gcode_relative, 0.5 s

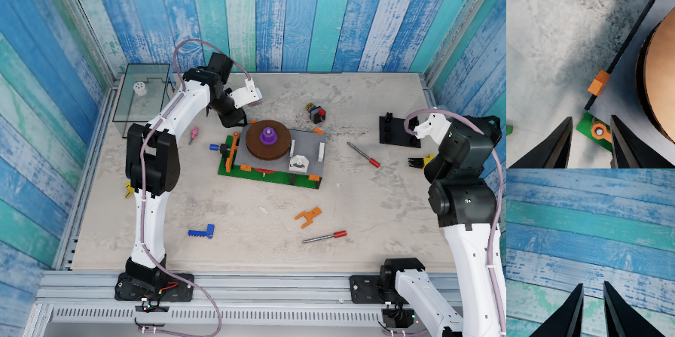R 242 -421 390, 67 -73 -13, 20 1 98, 18. L 469 88 120, 23 -42 -88, -92 -39 -5, 35. Camera -177 29 949, 49 2 -87, 2 -100 -2

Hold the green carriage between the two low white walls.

T2 G91 G1 X38.2 Y21.5 Z-26.7 A-1.8 B-5.9 C18.8 S34.3
